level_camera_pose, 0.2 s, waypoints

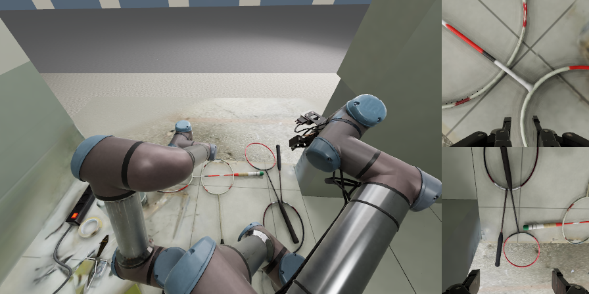R 333 496 484, 0 88 47, -100 -2 4, 88. L -165 856 669, 1 100 0, -76 0 -65, 27. Camera 913, 2 72 70, 100 -2 0
R583624371500588547400498504088 L459714417501600500424500435027

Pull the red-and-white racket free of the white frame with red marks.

R575635375495591541400493503088 L459714417501600500424500435028
